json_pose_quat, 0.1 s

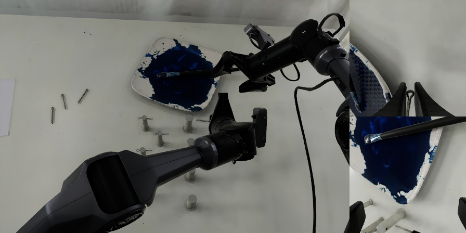R 456 -145 108, 11 59 -80, 1 -81 -59, 99. L 362 -115 48, 60 5 -80, -80 -2 -60, 7. Camera 4 0 716, 49 -1 -87, 2 -100 2
{"right": {"position": [0.456, -0.145, 0.108], "rotation": [0.310, -0.949, 0.014, -0.054], "gripper": 0.099}, "left": {"position": [0.362, -0.115, 0.048], "rotation": [0.238, -0.682, 0.659, -0.209], "gripper": 0.007}}

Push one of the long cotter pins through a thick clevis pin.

{"right": {"gripper": 0.100}, "left": {"position": [0.362, -0.120, 0.062], "rotation": [0.235, -0.683, 0.655, -0.223], "gripper": 0.002}}
